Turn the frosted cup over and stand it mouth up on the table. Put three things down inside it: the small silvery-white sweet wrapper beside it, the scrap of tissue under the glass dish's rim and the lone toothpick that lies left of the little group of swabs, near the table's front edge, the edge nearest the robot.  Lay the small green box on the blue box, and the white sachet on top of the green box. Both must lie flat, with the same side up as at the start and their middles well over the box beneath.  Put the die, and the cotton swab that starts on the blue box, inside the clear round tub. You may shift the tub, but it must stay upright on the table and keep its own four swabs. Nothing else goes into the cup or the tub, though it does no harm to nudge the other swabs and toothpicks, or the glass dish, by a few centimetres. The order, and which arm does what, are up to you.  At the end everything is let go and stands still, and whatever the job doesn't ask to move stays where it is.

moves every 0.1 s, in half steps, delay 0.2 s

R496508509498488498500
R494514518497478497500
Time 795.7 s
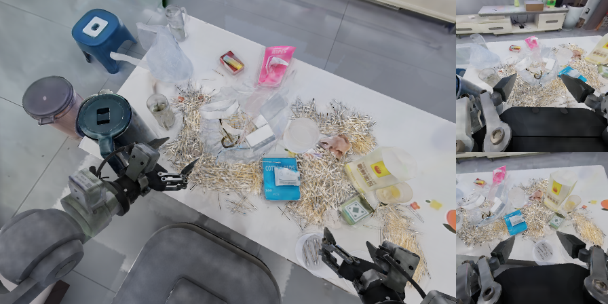C572 R565628243517583554595500470089e578550116 L476626292552555566580497440088e385556173

R496526536495460495500e592470564
R490538547492444493500e610464588
R503540553491438488500
R499540553492438490500
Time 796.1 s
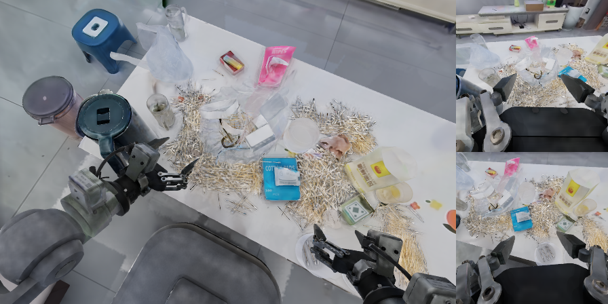C572 R560632248505584554600499492089e587548123 L476626292552555566580497440088e385556173

R498538558492438492500e561492599
R500540557492440490500e555494609
R505540558494440489495
R497540560494440491495
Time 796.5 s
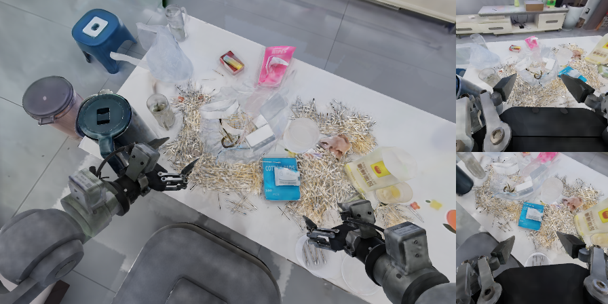C572 R557641258485587546592495539089e601546142 L476626292552555566580497440088e385556173

R495540562492440492495
R493538563492438492500
R496538564494440491500
R495540562494440491500
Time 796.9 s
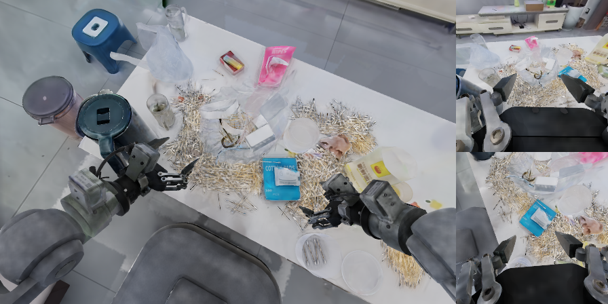C572 R554649268472591531564494576084e606548165 L476626292552555566580497440088e385556173

R494536557492444492500
R496532554492450492500
R499524541495464495500
R500516529497478497500
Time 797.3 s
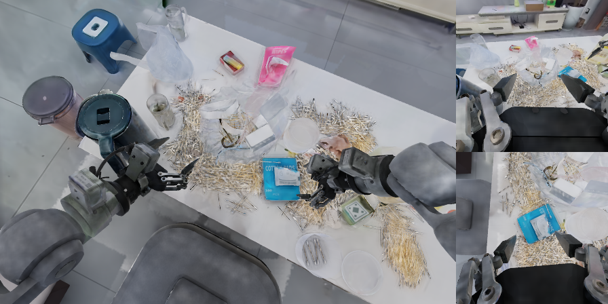C572 R551657278467594512526497597083e604550188 L476626292552555566580497440088e385556173

R505510511499492496500
R501502506
hold
hold
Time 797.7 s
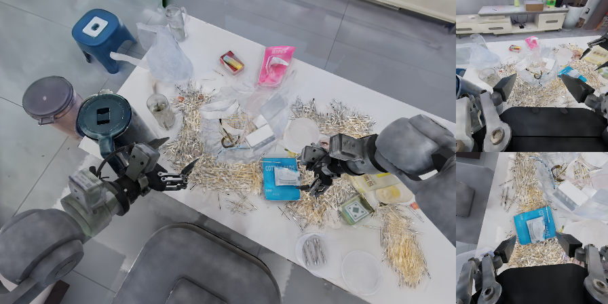C572 R551660283468594506512498599083e600551200 L476626292552555566580497440088e385556173

hold
R501516504500498500500
R497532505
R493562506500496500494
R490586502498494500494
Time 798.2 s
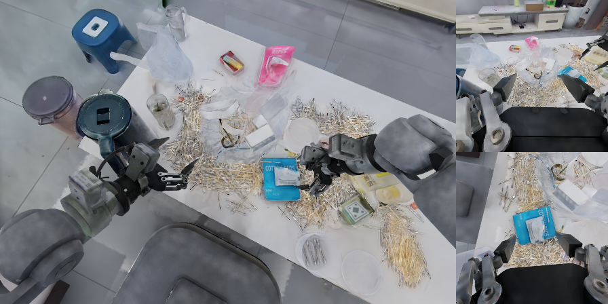C572 R551662284468595506511497599083e599552201 L476626292552555566580497440088e385556173

R493582495496496501495
R499566494
R501546496
R499534494
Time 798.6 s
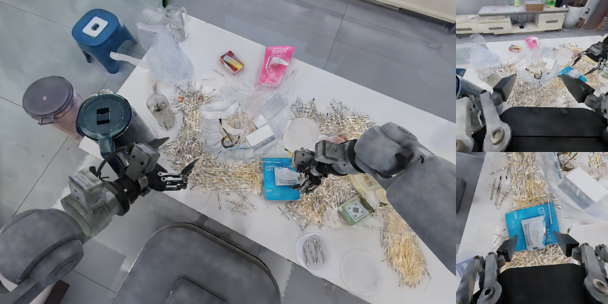C572 R549675285467594505508497600078e593557206 L476626292552555566580497440088e385556173

R499518494500500500460
R499510494500500500460
R499504496500500500460
R499504496500500500460
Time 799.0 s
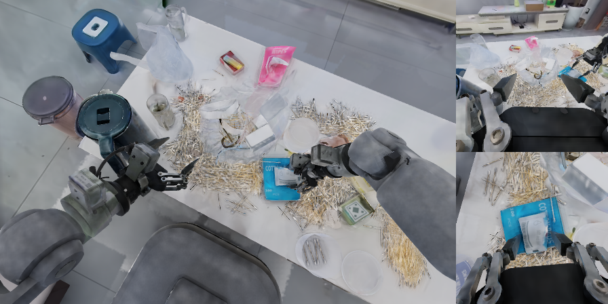C572 R549680285468595505508497600058e590559207 L476626292552555566580497440088e385556173

R499504496500500500460
R499504494498500500460
R499504496
R499502496
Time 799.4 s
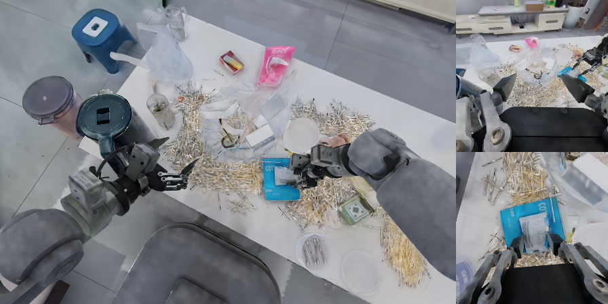C572 R549681285468595505508497600049e590559207 L476626292552555566580497440088e385556173

R499502496
R499502496
R499502496
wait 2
R502478498
R502456498500502500490
R511436504504522499490
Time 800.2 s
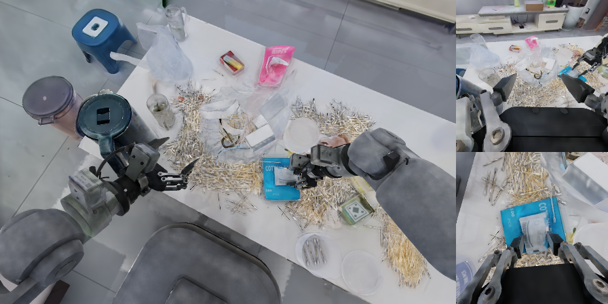C572 R549680284468595504508498600049e590559206 L476626292552555566580497440088e385556173

R521424510504538501490
R525440501504550501490
R528458496504560499490
R525472490504560501490
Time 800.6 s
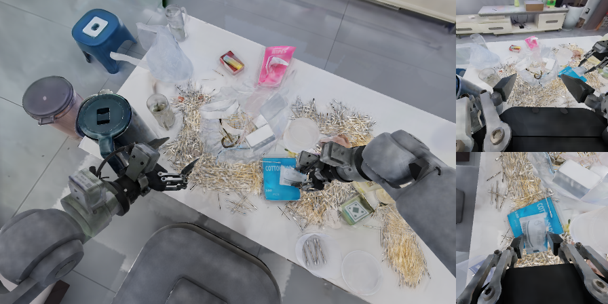C572 R552670282470595510528499596049e597556198 L476626292552555566580497440088e385556173

R527478492504560501490
R528484490502562502490
R526488490502562502490
R529490492502562500490
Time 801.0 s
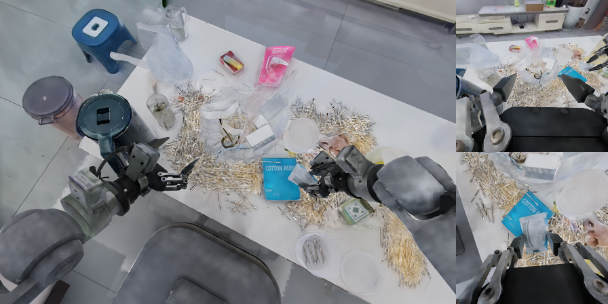C572 R559666280478595523568498573049e600557183 L476626292552555566580497440088e385556173

R546492488501562494490e543438507
R550490485501564494490e519472485
R541492483499562496490
R528492490502562500490
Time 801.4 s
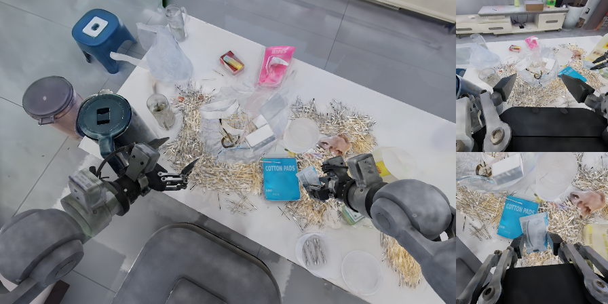C572 R565666277489595531594499535049e604552179 L476626292552555566580497440088e385556173

R525492492502562500490
R523492493502562502490e487516488
R524490497504562501490e492510500
R534488495502558498490
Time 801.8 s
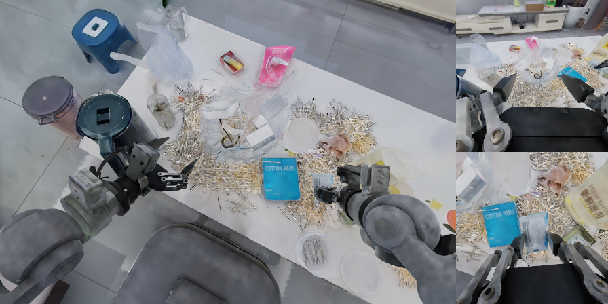C572 R572666273506595531599498488049e601556172 L476626292552555566580497440088e385556173

R527490494502560500490
R525492494502562500490
R525492494502562500490
R528492496502558500490
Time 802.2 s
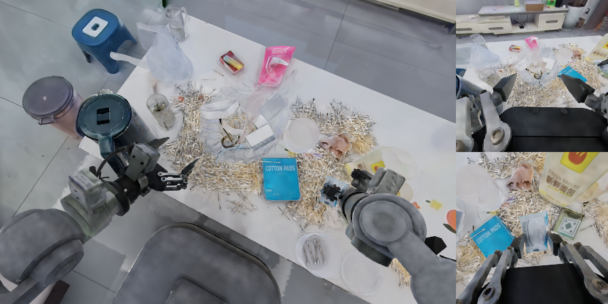C572 R579666270520595525584497446049e598560171 L476626292552555566580497440088e385556173

R528494496502552500490
R520494498502538500490
R513494501500524500490
R507494505500512500490
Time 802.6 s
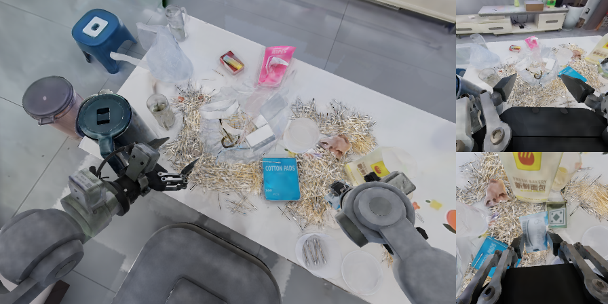C572 R584665267528594516557497418049e592566172 L476626292552555566580497440088e385556173

R506492507
R505492505
R505492505
R505492505
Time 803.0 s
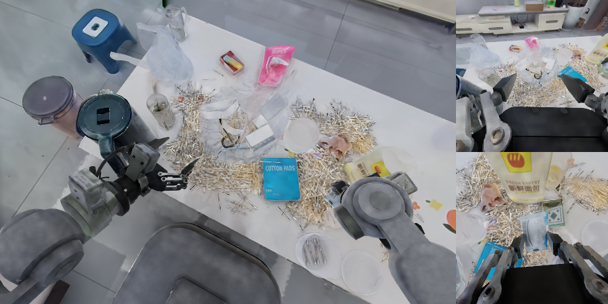C572 R585665267529595514551497414048e591568173 L476626292552555566580497440088e385556173

R505492505
R503494505
R503496505
R503496503
R502498502
hold
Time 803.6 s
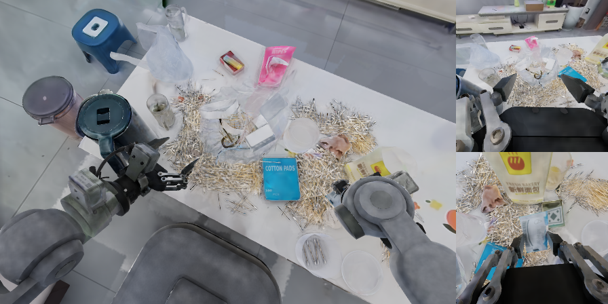C572 R585665267529595514550497414048e591568173 L476626292552555566580497440088e385556173

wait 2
R519508492
R537516482
R571532460
R592546443
R581552447
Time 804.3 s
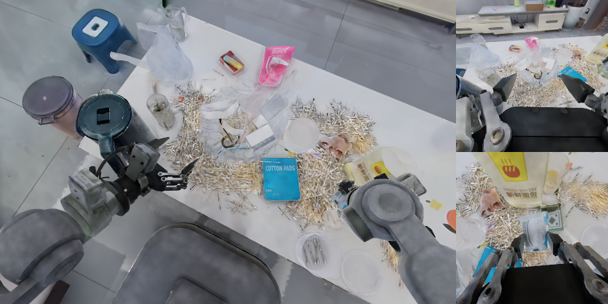C572 R590666266529594516551499414048e593566171 L476626292552555566580497440088e385556173

R555552459
R518544480
R507536484
R494522493498498502531
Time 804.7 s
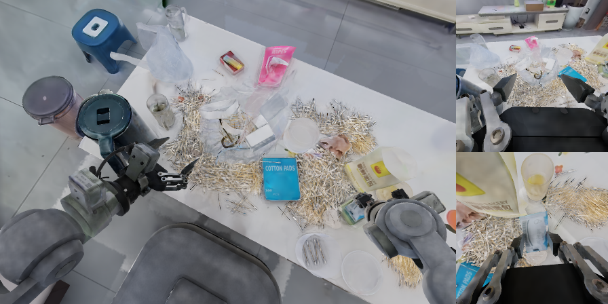C572 R604675259530594515550498413048e595563166 L476626292552555566580497440088e385556173

R493512495498498502531
R497506495500500500527
R497506495500500500510
R495506495
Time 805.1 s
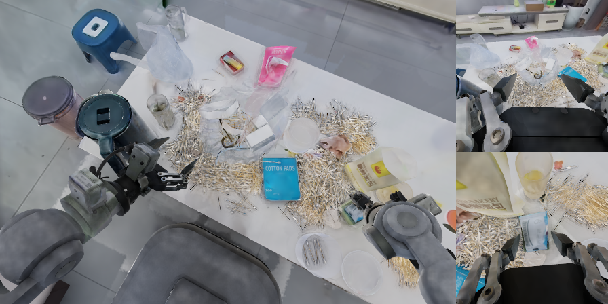C572 R604678258529594515550498413072e594564167 L476626292552555566580497440088e385556173

R495504495
R495504495
R497502497
hold
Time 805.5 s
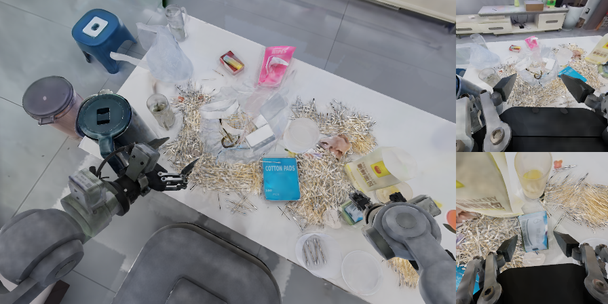C572 R604678258529594515550498413078e594564166 L476626292552555566580497440088e385556173

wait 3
R500476500
R500452500
R492428510500488500500
R483418518500476500500
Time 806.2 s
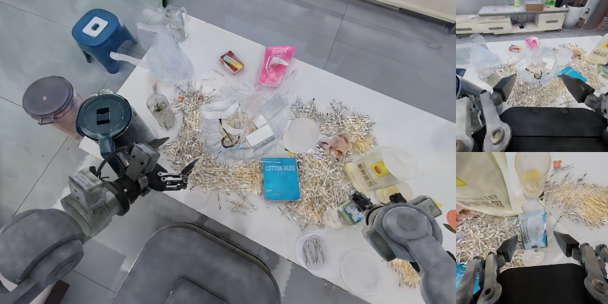C572 R603676257529595514550498414078e595563165 L476626292552555566580497440088e385556173

R467438534500458498492
R454466541498442498492
R442490542496436499488
R449496540496438499492
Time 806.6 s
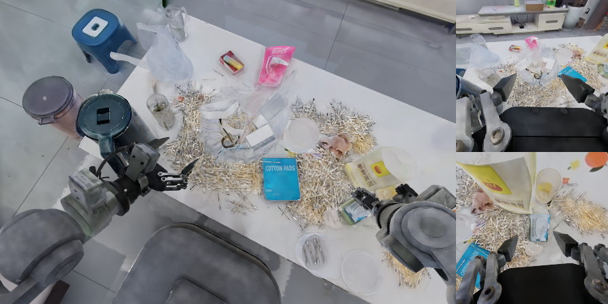C572 R598664261525595519570496428074e600557164 L476626292552555566580497440088e385556173

R445502539496436499489
R447502540498436498493
R447504540496438499489
R450502542495438497492e521466569
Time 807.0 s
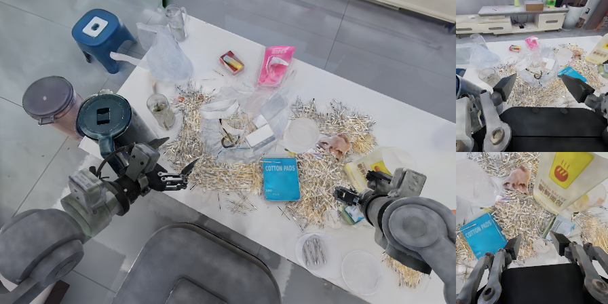C572 R585664269514595526595494469062e603554170 L476626292552555566580497440088e385556173

R450502544495438497489e530444592
R454500543495434497493
R457500544497434497489
R459500544497436495492
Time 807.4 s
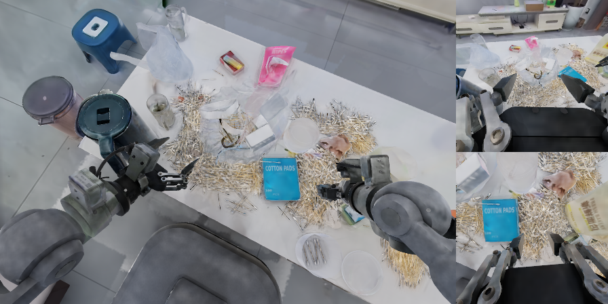C572 R572665276501596527598494516050e606547183 L476626292552555566580497440088e385556173

R455502545497436497489
R451500548497436497493e482446615
R455502547497436497489e471444621
R459500548497434495492
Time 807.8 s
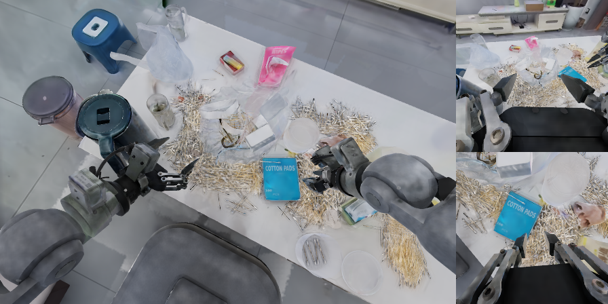C572 R560666283489597522579495560038e606539201 L476626292552555566580497440088e385556173

R461502547497436495489
R454502549497436497493
R457500546499442496491
R461500546499446496493
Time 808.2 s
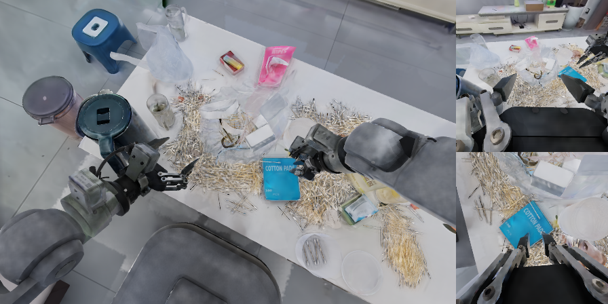C572 R549667290482598511542497591026e598532223 L476626292552555566580497440088e385556173

R474500532500462498494
R486498528502476498500
R499500515500490498500
R501498512
